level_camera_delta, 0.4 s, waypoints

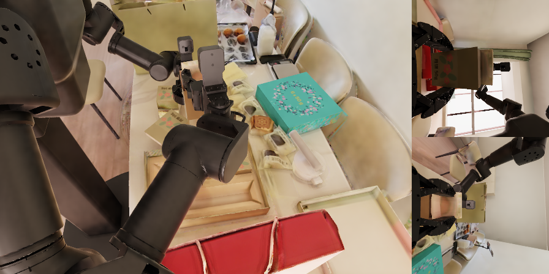R -21 451 560, -21 24 95, 98 -1 21, 48. L -22 537 539, 22 -27 -94, -97 -1 -22, 86. Camera 838, 0 80 60, 100 0 0

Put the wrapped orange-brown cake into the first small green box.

R499510502500500500496 L500500500500500500495
